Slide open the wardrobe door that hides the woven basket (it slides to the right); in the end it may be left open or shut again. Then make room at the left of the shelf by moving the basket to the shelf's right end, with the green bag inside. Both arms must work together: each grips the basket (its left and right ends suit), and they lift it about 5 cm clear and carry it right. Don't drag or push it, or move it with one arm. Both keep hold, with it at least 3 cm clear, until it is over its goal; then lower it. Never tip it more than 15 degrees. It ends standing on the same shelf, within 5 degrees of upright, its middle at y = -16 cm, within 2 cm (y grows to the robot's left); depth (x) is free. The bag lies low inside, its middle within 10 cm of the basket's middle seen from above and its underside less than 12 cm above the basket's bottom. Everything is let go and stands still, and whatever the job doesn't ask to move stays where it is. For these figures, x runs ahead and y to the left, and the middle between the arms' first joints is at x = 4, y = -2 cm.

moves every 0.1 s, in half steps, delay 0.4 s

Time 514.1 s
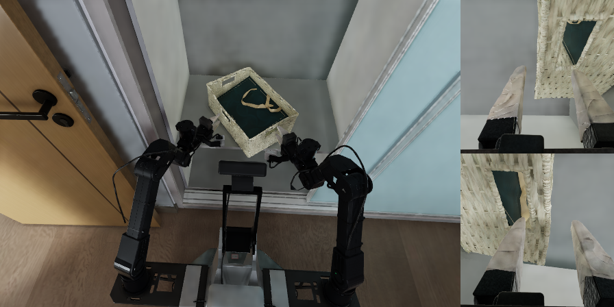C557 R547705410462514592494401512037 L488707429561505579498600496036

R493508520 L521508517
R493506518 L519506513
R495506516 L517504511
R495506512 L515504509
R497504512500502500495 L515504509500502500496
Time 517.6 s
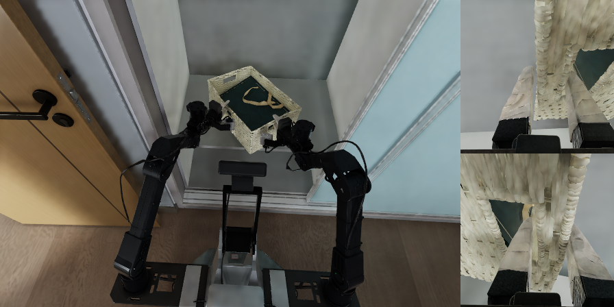C557 R543699421464522591492403521024 L498700441561512578496599489023

R494466500508498504490 L498470500508500498490
R496482500 L500488500
R498492500
R498496500
hold
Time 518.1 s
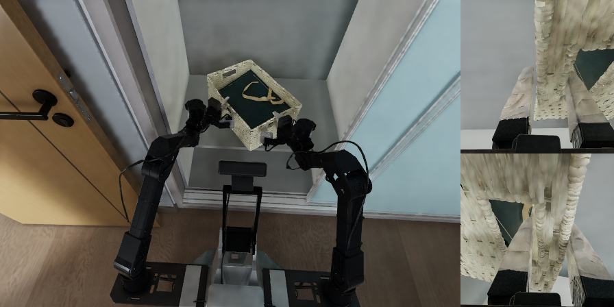C557 R543695421464517591492402515024 L497694442561507579496600494023

hold
hold
hold
hold
R516498499 L516502497
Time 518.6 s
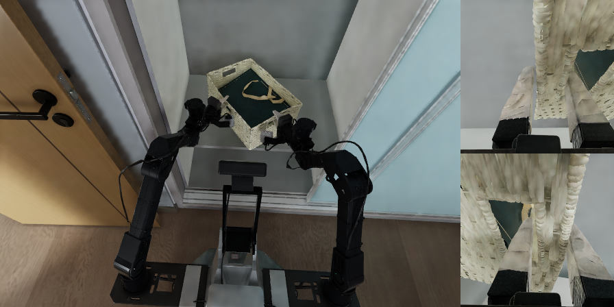C557 R542693421463516591493401515024 L497693442561506579497600495023

R532498498 L532502494
R558498497500498500490 L556504489500498500490
R576502494 L573506484498496500490
R558504495 L555508487
R560504495500500498490 L557510487
R570504496 L567508486498498500490
R560506497 L555510487
R560508497498502498490 L557512487498500502490
